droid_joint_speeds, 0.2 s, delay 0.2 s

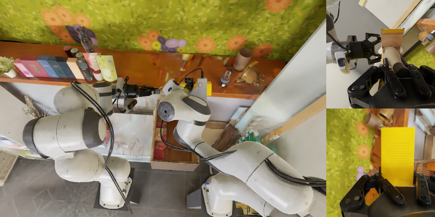R joints 24 -37 23 -143 -46 120 -23, 395 -93 586, 73 -38 -56, -64 -13 -75, 61. L joints -1 -9 11 -148 -87 76 99, 394 86 549, -2 -99 16, 78 -12 -61, 34. Camera -148 35 1288, 51 2 -86, 7 -100 2

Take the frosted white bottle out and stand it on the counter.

[0.00, 0.12, 0.03, -0.14, 0.24, 0.44, 0.63, 0.77, 0.08, -0.06, -0.02, 0.43, 0.67, 0.06, -0.49, 1.00]
